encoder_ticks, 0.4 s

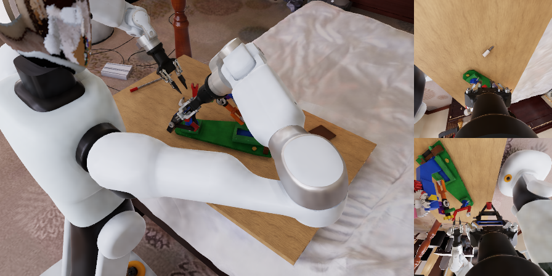R joints 52 28 -72 120 -118 34 57, 313 -31 356, -11 63 -77, -98 -18 -1, 88. L joints -72 -46 133 -92 115 16 -40, 512 191 224, 16 -60 -79, 97 -4 24, 30. Camera -198 -616 1003, 52 49 -70, 69 -72 0
2642,2364,1227,3419,710,2435,2692,88,1233,1521,3563,1006,3352,2232,1591,30

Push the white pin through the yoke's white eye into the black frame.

2674,2507,1212,3318,731,2403,2712,47,1236,1474,3560,1033,3403,2247,1569,30
